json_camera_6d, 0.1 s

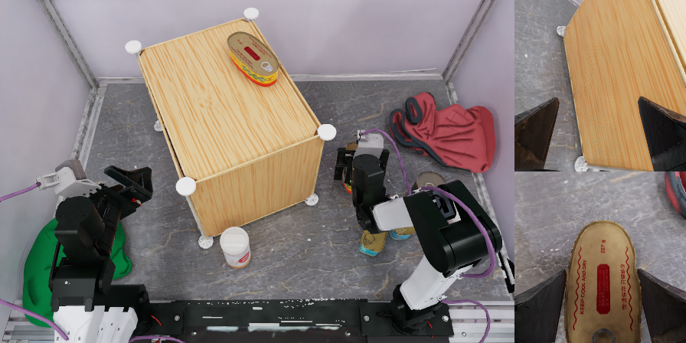R 268 -28 1048, 11 -64 76, 99 5 -10, 71. L -266 17 818, -3 -75 66, 80 -42 -43, 84. Camera 961, -3 -50 -86
{"right": {"position": [0.268, -0.028, 1.048], "rotation": [-0.028, -0.763, -0.646, 0.993, 0.052, -0.105], "gripper": 0.071}, "left": {"position": [-0.266, 0.017, 0.818], "rotation": [-0.600, -0.518, -0.609, 0.799, -0.416, -0.433], "gripper": 0.084}}

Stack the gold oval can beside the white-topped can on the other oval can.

{"right": {"position": [0.264, -0.043, 1.040], "rotation": [-0.005, -0.721, -0.693, 0.994, 0.074, -0.084], "gripper": 0.052}, "left": {"position": [-0.266, 0.017, 0.817], "rotation": [-0.600, -0.518, -0.610, 0.800, -0.415, -0.434], "gripper": 0.084}}
